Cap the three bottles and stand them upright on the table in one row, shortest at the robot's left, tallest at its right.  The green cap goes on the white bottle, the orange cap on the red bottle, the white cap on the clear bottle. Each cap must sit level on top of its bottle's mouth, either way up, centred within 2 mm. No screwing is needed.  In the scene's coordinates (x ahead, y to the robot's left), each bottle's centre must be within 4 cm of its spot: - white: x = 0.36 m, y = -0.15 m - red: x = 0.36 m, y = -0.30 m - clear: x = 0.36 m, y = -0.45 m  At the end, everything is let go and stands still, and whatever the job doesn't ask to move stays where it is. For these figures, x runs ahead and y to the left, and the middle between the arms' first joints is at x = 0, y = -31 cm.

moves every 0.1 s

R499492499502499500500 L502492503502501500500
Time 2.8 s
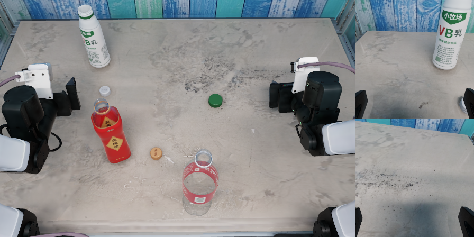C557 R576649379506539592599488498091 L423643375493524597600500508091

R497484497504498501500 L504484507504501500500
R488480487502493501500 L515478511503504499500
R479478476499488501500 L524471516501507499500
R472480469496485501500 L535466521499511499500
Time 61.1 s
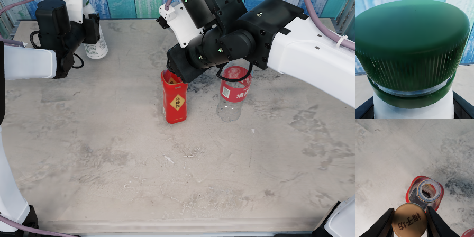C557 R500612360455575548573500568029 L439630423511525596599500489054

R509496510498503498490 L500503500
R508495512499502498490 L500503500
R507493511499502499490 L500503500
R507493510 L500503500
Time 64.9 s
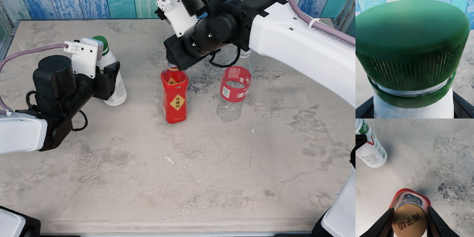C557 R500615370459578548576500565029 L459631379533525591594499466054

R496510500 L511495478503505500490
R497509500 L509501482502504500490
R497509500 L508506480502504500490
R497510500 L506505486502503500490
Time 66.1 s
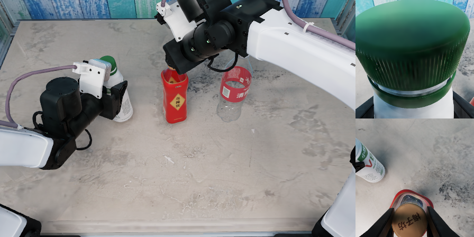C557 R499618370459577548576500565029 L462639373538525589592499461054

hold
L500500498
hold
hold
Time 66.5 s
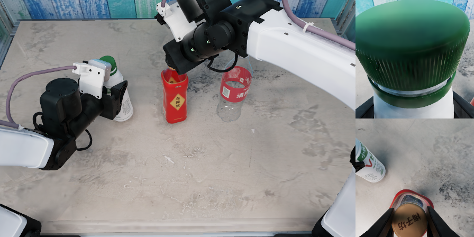C557 R499618370459577548576500565029 L463639373538525589592499461054

hold
hold
hold
hold
hold
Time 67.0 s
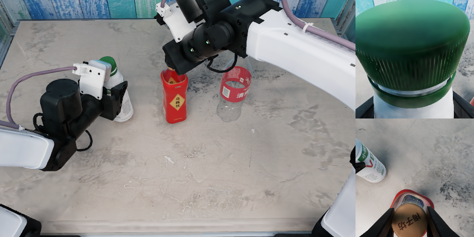C557 R499618370459577548576500565029 L463639373538524589592500461054

R501500500500500500521 L500500499499500501528
R501500500500500500521 L500500499499500500528
R501499500500500500515 L500500499499500500519
hold
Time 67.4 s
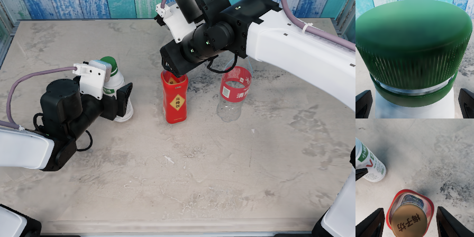C557 R499619370459578548576500565049 L463639373538524589592500461081

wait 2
R501489500502500501500 L497492493501500500500
R501480500503500503500 L495483488503500499500
R502466498506500505500 L491483479
R503452497508500507500 L488490473
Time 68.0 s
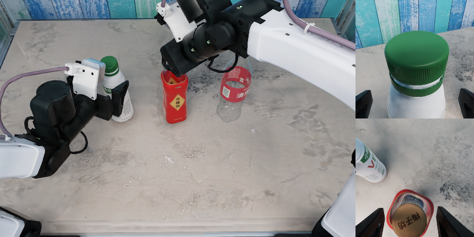C557 R499617370458577549576500565049 L461633368538519591592500461081

R509446491508500506500 L488496474497501501500
R513446486506500505500 L490497479496501502500
R522465480503500502500 L491493485495503503500
R528484477 L491494488494504503500
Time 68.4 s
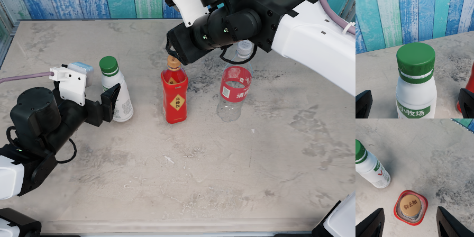C557 R503603366453570554576500565049 L458627362538517591592500461081

R535496475501500500500 L489494491491507505500
R540504475501499500500 L490489493490510506500
R542502478503499501500 L492484493490512506500
R540497481506499504500 L495484489490513506500
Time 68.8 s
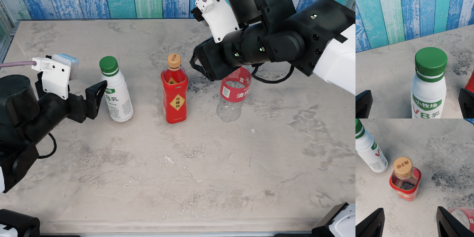C557 R516605357454570554577501564049 L452621360540524588591502458081

R537493483508498505500 L497491485488513506500
R535491485509497506500 L497494483488513505500
R536491491510497506500 L497496482488512505500
R536493494510497506500 L496497481489512504500
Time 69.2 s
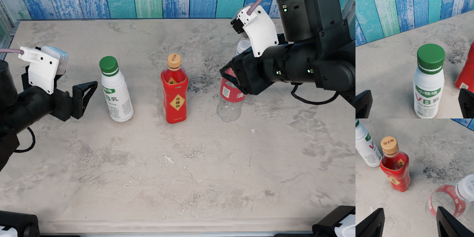C557 R530604351451564560578501563049 L448618357545534582587503451081

R537495497510498506500 L497498480489512504500
R536495499511498506500 L497499481490511503500
R521495501509496504500 L501499485492509501500
R518495501508496504500 L503498486494508500500
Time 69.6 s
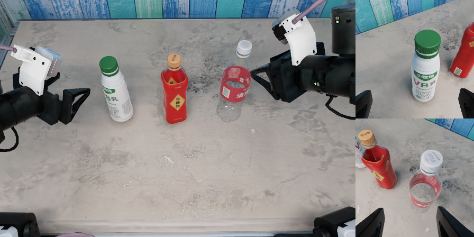C557 R542604350452558566581501559049 L446619353548542577585502447081

R516495502508495504500 L503496488495508500500
R520498501507497504500 L501493490496507500500
R513495501507497503500 L501491494498505499500
R507494500506495502500 L502493495498505499500
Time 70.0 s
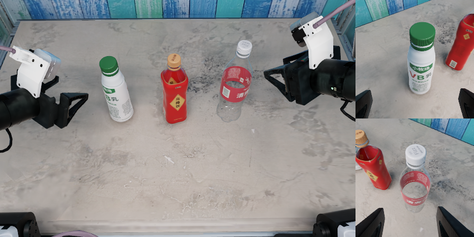C557 R549604350450553568581502559049 L446619351550547573582501443081

R507495500506496502500 L503493496498504498500
R510497501505497502500 L502492497499504498500
R509497500505497501500 L502491498500504498500
R507496500505497501500 L502491498500503498500
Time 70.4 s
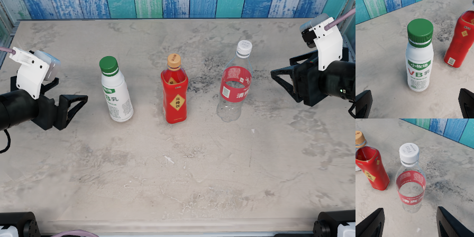C557 R552604351449550570581502558049 L445620350551548572582500442081

R506496500505497501500 L502491498500503498500
R507497499505497501500 L502491498500503498500
R507497500505497501500 L501492499500503498500
R504497500504497501500 L501497499
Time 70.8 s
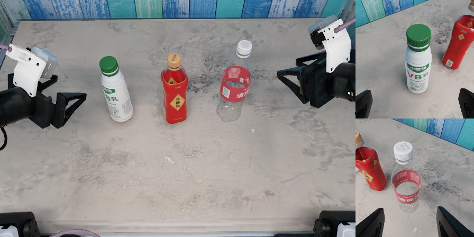C557 R555605350449549571581502558049 L445618350552546572581500441081

R501497500503497500500 L502500499
R499496500503497500500
R499497501503498500500
R500497501503498500500
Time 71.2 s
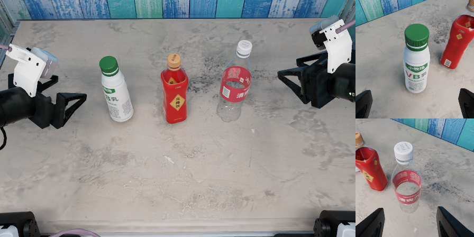C557 R555604350448548571581502559049 L446618349553547571580499440081

R500497501503498500500
R500498501
hold
hold
